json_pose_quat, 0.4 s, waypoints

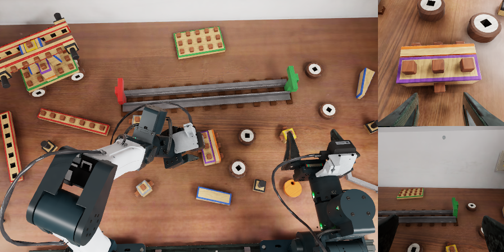R 241 -240 253, 99 4 -9, 4 -100 -3, 94. L 284 18 36, 12 -71 -69, -99 -17 -1, 50. Camera 31 29 898, 35 0 -94, -3 -100 -1
{"right": {"position": [0.241, -0.240, 0.253], "rotation": [0.025, -0.738, -0.005, -0.674], "gripper": 0.094}, "left": {"position": [0.284, 0.018, 0.036], "rotation": [0.250, 0.702, -0.596, 0.301], "gripper": 0.050}}

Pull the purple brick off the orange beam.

{"right": {"position": [0.241, -0.240, 0.252], "rotation": [0.026, -0.737, -0.004, -0.676]}, "left": {"position": [0.286, 0.012, 0.025], "rotation": [0.246, 0.719, -0.583, 0.287], "gripper": 0.049}}
